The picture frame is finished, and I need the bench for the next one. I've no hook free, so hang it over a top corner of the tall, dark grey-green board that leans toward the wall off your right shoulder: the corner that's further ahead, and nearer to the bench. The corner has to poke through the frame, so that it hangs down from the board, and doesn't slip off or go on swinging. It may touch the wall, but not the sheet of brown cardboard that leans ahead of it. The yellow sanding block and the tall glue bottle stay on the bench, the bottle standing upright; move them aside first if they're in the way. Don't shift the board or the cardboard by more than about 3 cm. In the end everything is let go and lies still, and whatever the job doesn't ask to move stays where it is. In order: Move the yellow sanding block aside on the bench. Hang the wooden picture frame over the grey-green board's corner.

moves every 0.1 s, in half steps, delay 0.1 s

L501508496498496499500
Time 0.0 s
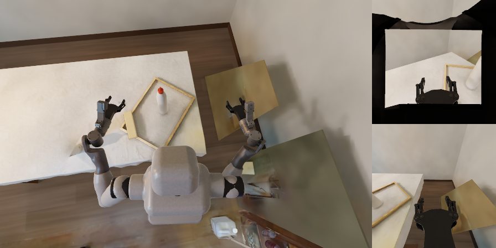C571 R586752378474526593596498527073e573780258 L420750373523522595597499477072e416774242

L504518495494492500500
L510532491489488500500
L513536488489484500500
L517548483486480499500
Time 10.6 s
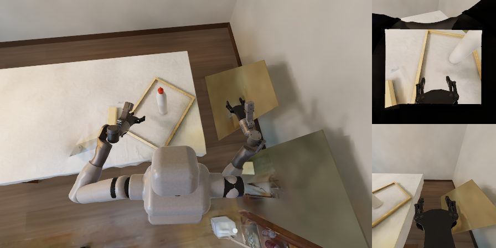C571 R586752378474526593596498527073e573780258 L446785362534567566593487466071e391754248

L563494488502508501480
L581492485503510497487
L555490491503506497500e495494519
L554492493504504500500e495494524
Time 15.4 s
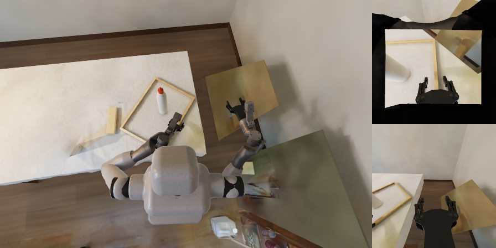C571 R586752378474526593596498527073e573780258 L507793355535564568589500455052e416771277

L500518500
L497518501
L497520501
L497522501
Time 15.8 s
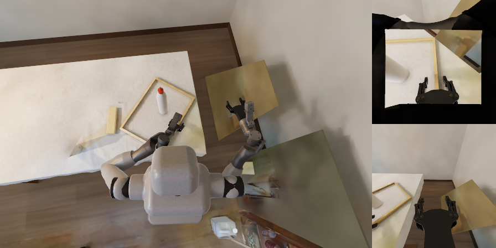C571 R586752378474526593596498527073e573780258 L508795356535564568589500454052e416771277

L500522500
L500520500
L498516499499500502460
L498510499499500502460
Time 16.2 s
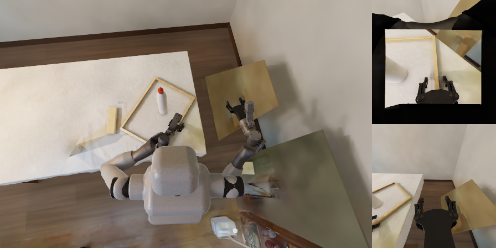C571 R586752378474526593596498527073e573780258 L508798356535564568589500455047e416771277

L499508497499500502460
L499506497500502500478
L499506497500500500488
L496506499499500502488
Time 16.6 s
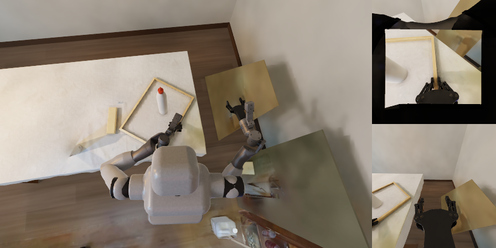C571 R586752378474526593596498527073e573780258 L508798356535564569589500454012e416771277

L499504497499500502488
L499504497
L499504497
L499504497
L499504497
L499504497
L500500500
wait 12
R498498499499500502486 L500484500
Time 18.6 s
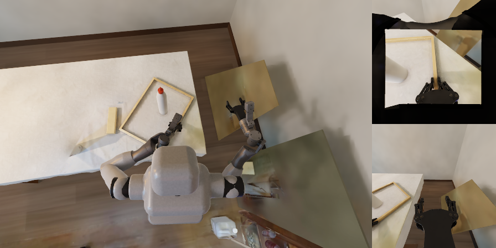C571 R586752378474526593596498527073e573780258 L508798356535564569589501455012e416771277

R499496497500498506486 L500468500
R497492497499496508490 L504440506
R500492496498498510500 L506418513504500495490
R499494497499500508500 L505432515507500494490
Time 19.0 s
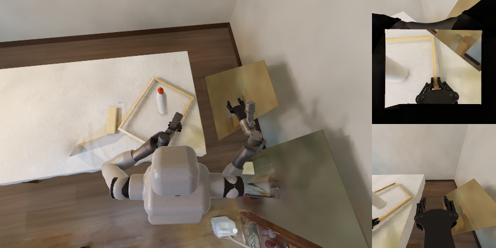C571 R585751377472525593596502528059e573780258 L508793355534566567589501454012e418771279

R499494497499498508500e511498500 L506434517506502496490
R497490497498496510500e515498500 L508426518
R502494494496498509500 L509408525505502493490
R501496496498500506500 L505436519505502493490e496474543
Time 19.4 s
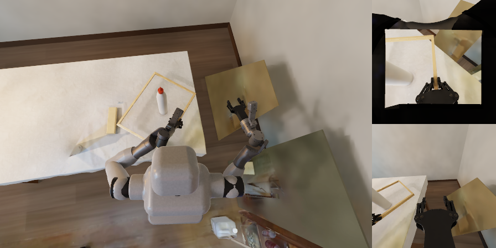C571 R585750377469524592595509530059e575780259 L509782357536566566588500452012e421771283

R499494497499498508500 L505438519506502496490e486464552
R497490497497496512500 L502428522505502498490
R498488495497496514500 L509412525504502495490
R499490497499498508500 L505434521504500495490e493458551
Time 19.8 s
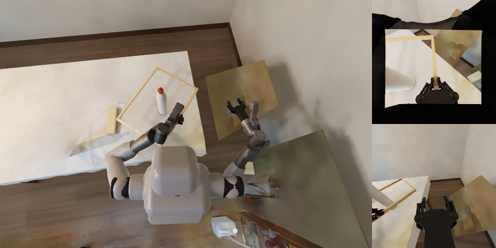C571 R584748376465524591593516532059e575780260 L510770360540565565586498449012e421766292

R499492497498498510500 L506434524506502496490e481444555
R497490497499498514500 L503430525503504497490
R497486497498498516500 L506416528504502495490
R497490497498498510500e513498501 L504436523506500496490e487446540
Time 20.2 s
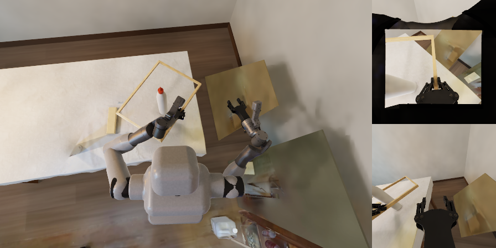C571 R583746375462522590591524533059e575780262 L512759363543564564585496447012e420757302

R496490499498496510500e515498500 L506436524505502493490e480438540
R495494496496496511500 L506432524502504494490
R494490498496496516500 L505416530504502495490
R496490499498498510500 L506436524504502495490e488440530
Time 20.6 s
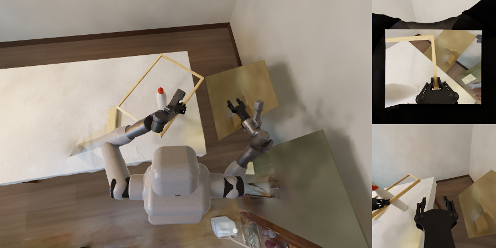C571 R582744374458520588588532535059e576779263 L513747367547562563583493445012e418747309

R496490499498498510500 L508436523505502493490e482434525
R493486497499498514500 L505432526502502494490
R492484499498496516500 L508418529503504493490
R494490500497498512500e527496485 L506438522505502493490e490444515
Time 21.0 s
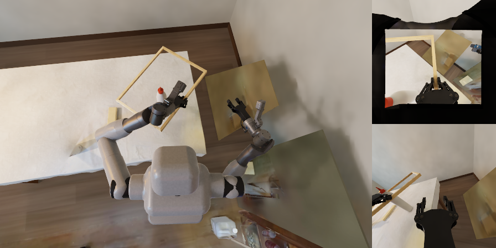C571 R581742374454517587584540536059e577779264 L515736371550561561581491443012e417736314

R497496501496500509500e547490469 L508440523503502493490e486436514
R493498497494496510500 L507434526502502494490
R490494498495496513500 L508420533503502493490
R496500500495498507500 L510440519503504493490
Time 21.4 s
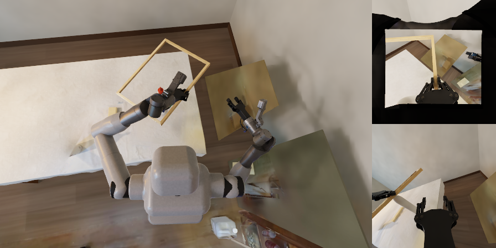C571 R579738374451513586579549538059e583778260 L516725376554559560579487441012e416725317

R493498502496498509500 L509440521502504490490e493448506
R489492502497498514500 L513432527500504489490e495440507
R487492501494498515500e521492491 L507420537504502491490
R491496501496498509500e524492488 L508442523503502493490
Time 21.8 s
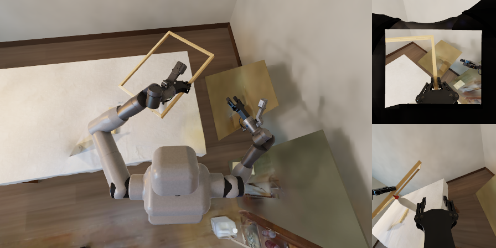C571 R577736374449510585574556538059e586777259 L518713380560556558577482438012e417717318

R492496503497498507500 L511442521502502490490
R488492504495498513500 L512432529501504487490
R483482506496498516500e506498507 L515422534501504486490e518460509
R490492505496498509500e517494496 L510442523500502489490e507462503
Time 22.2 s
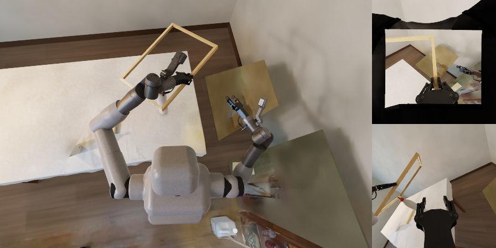C571 R575734375447508584568563537059e587776259 L521703386565552556573477436012e420713320

R490492505497498507500 L509446527500502489490
R484490507496498511500 L515438534500504485490
R479482509496498516500e493502512 L517426539498504482490
R487488506498498510500e512496496 L512444524499502487490
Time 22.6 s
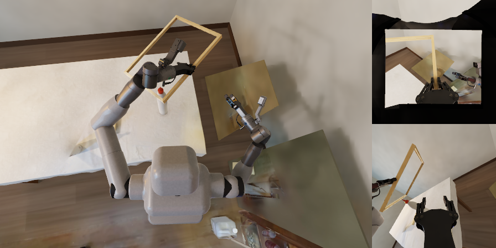C571 R572731376445506583562570536059e587776261 L523693392570547553570470435012e423707322

R486490508496500509500 L513446527500502485490e513466501
R479488509495500513500 L518440537497504480490e518462503
R475478509496498516500e518492498 L515434549496502477490
R483484506498498510500e543484483 L512456530497502486490
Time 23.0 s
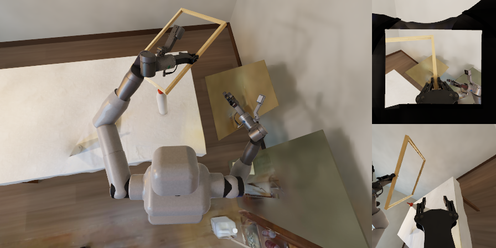C571 R569728378445502583555576534059e587776263 L525683399577540551564461434012e428702323

R477492508494500509500 L513458533495500481490
R467480513493500517500 L519448546492500471490
R470476512497498514500e525488503 L516456541493500474490e523476501
R466472515496498516500e529486509 L513468537489500472490e519484501
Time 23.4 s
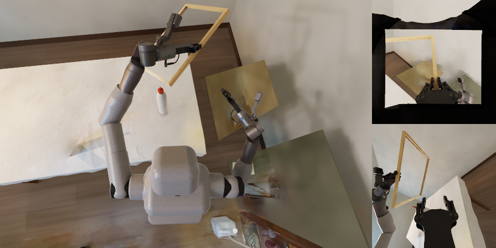C571 R565724380445499583547582532059e591775263 L528676407582531548557448436012e434699324

R458472520491500518500 L513474544486498469490
R448460523492502520500 L512488546482494465490
R446452524492502520500 L516494536480494464490
R444448523491502522500 L512508530479494466490
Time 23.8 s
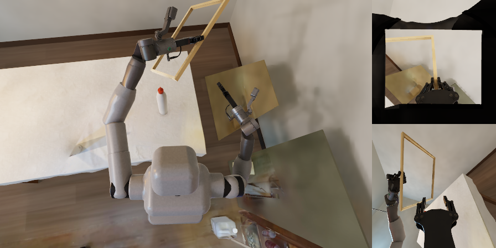C571 R557719385447497585536590525059e592773268 L530673415587518547544430444012e438700325

R444444523491502522500 L509512525478494468490
R461462511496500511500 L506508511486496482490
R464460510496502511500 L507508503486496482490
R459454516491506518500 L507508503480494473490
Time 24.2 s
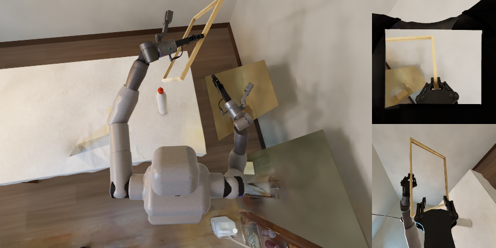C571 R549711389449496586525595518059e588773278 L531676420587509549533416457012e440706326

R461460506496500511500 L505512504486496482490
R464456503496502511500 L499512502483496483490e514550501
R464452510490506515500 L500510500477494476490e520562499
R467456502496502511500 L506508496484496481490
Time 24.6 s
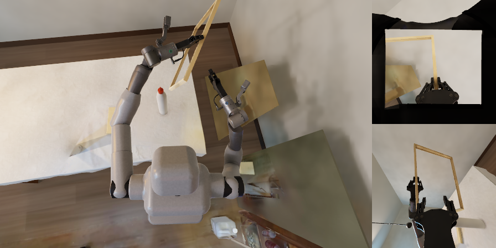C571 R543704391453498588515598511059e583772287 L532680421586505551523407470012e441715326

R473458498496500509500 L503508493485496483490
R478464502492504510500 L501504492482494480490
R477460499494502509500 L500510494483496483490e522548494
R480466496497502507500e503478531 L500506494486496486490e528544494
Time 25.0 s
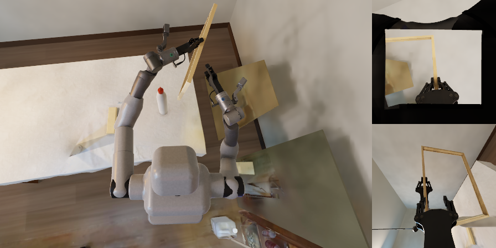C571 R538696392456499590508600505059e578768296 L532685420584502554513402484012e443724325

R484472498497502507500e512480524 L502498490487498484490
R484476496497500503500 L501498492488498487490
R488480497497500503500 L500498494491496490490
R494486498 L500494494496498494490e521518495
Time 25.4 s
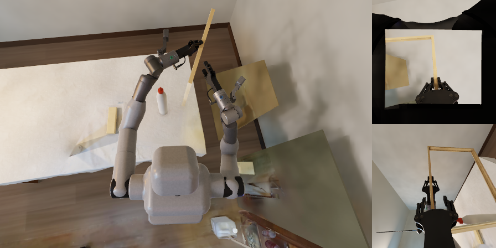C571 R535691392457499590503600502059e578765300 L532687419583501556506400494012e446730324

R494492500499500502500e523488507 L500492494496500494490e523516496
R494490500499502504500e531484508 L500490496495500491490
R494488500 L500492496495498491490
R492486499497500501500 L500494496494498493490
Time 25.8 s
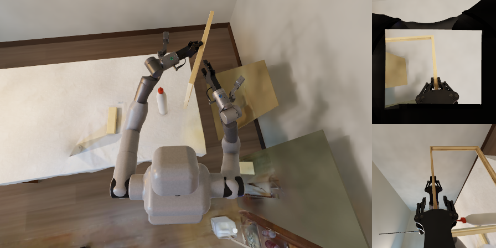C571 R534689392458499591501600501059e581762302 L532688419583501556503400498012e449733323

R494490500 L500492496496498494490
R496492499e517488505 L499490497
Re520492499 L501488498
L501488498
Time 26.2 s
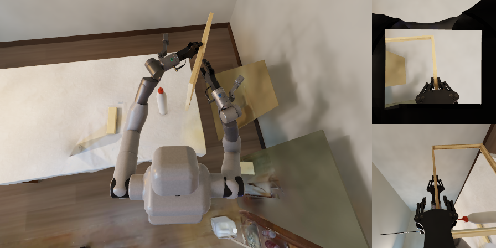C571 R533688391458500591500600499059e582760304 L532689418582501557501400501012e449735323

L498488499
L498488499
L501490498
L501492498
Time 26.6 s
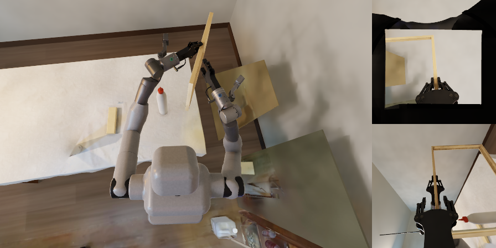C571 R533688391458501591500600500059e583760304 L532689418582501557500400501012e449735323

L500496500
hold
hold
hold
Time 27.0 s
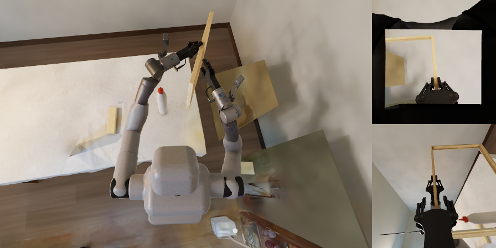C571 R533688391458500591500600500059e583760305 L532688418582500557500400500012e449735323

hold
R494502515
R487502527
R484504537499502502500
R484502535e506484513
R486504529e512482513
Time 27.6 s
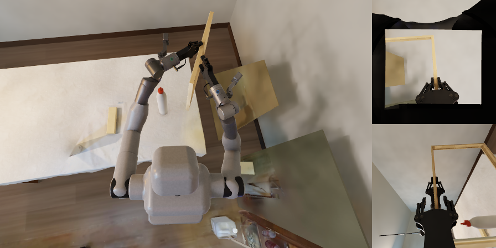C571 R530688396458500591499600500059e582759306 L532688418582500557500400500012e449735323

R492502525
R494502515
R495500513
R495502513
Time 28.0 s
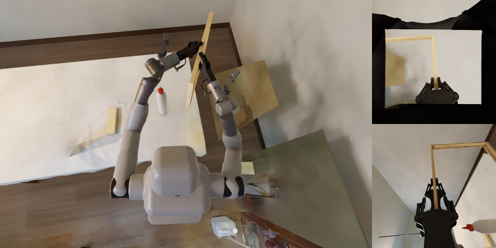C571 R529688401458500591499600500059e583757308 L532688418582500557500400500012e449735323

R493502512
R493502512e510488506
R495500513e510486508
R497502514
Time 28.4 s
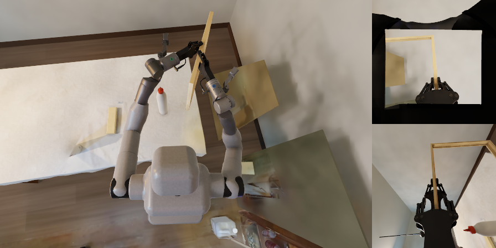C571 R527688403458500591499600500059e583756309 L532688418582500557500400500012e449735323

R496500509498500499460
R499500504498500499460
R500500500500500500460
R500502500500500500472
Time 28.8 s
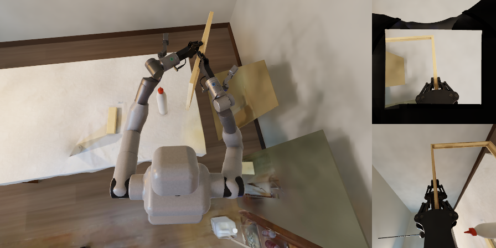C571 R527688404458500591500600499023e584754310 L532688418582500557500400500012e449735323

R500500500500500500484
R500498500500500500489 L500504500
R500498500500500500489
R500498500500500500489
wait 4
L500502500500500500533
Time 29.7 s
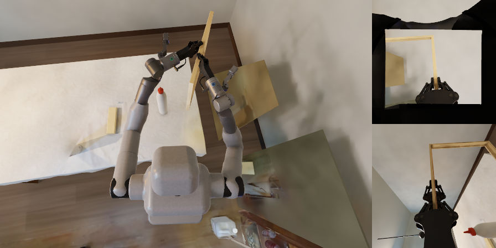C571 R527688404458501591500600499013e584754310 L532687418582500557499400500012e449734323

L500502500500500500533
L500500500500500500527
L500496500500500500508
hold
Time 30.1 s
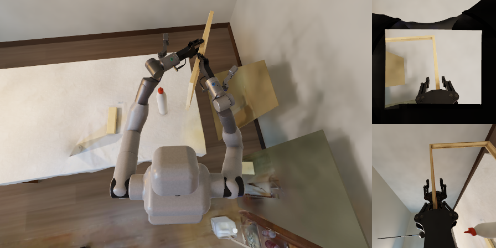C571 R527688404458501591500600499013e584754310 L532688418582500557500400500043e449735323

hold
hold
L490498494
L480500486
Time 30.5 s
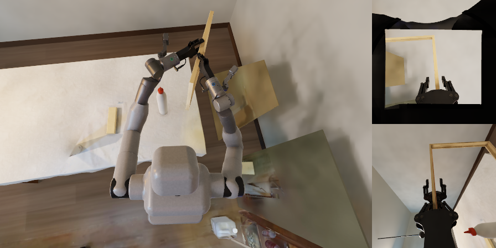C571 R527688404458501591500600499013e584754310 L532688418582500557500400500043e449735323

R516502498500502500490 L462500477
R530504495502504501490 L451500470
R552506493502514501490 L446500468e489538483
R567508494503520499490 L447500466e497540481
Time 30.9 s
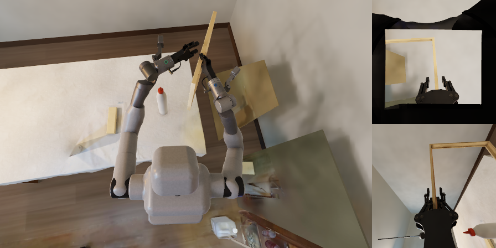C571 R531688404461500592499600500013e585755308 L525688413582501557500400500043e445739321

R574508492503524499490 L462498472
R576508493504526500490 L471498480
R560506494503522499490 L479500488
R563506492503522499490 L487500495
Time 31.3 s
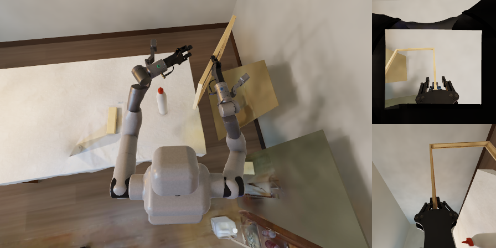C571 R546690403477498597500600502013e589758303 L518688408582500557500400500043e444744318

R570504491503524499490 L494500498e518508498
R570506491503524499490 Le520506497
R566504489503524497490 L501496498
R569504488503526497490
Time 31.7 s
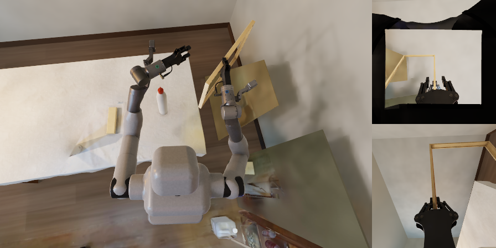C571 R560690401494495600501600505013e593759300 L517688408582500557500400500043e445745318

R569504488503524499490
R569506488503524499490
R572506485503526499490
R570506485501524498490
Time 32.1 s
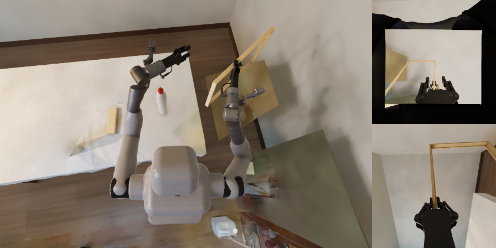C571 R574691399512493599503600507013e596760296 L517688408582500557500400500043e445745318

R570506485501524498490
R573504483503526499490
R571506483502526501490
R572508481500524500490
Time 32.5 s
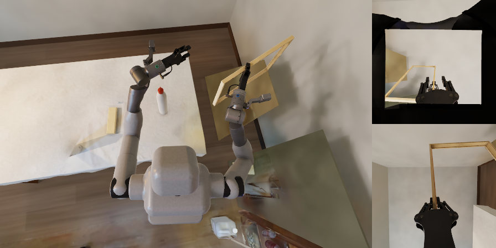C571 R589691396530491595505600508013e598760293 L516687408582500557500400500043e446745318

R574510482500524500490
R574512482501526498490e497512486 Le511502500
R545510490500516500490e490512492 Le511504500
R541514488499514502490
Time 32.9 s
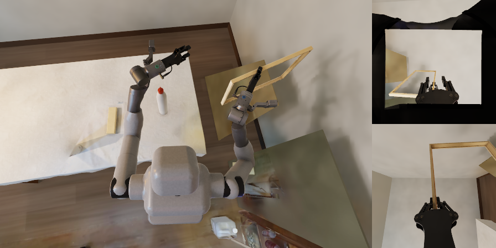C571 R603692392545489589507599508013e600761290 L516687408582500557500400500043e446745318

R559512482500520500490
R573514479500526500490
R546510488500516500490e489510496
R544512487500514500490e483514495
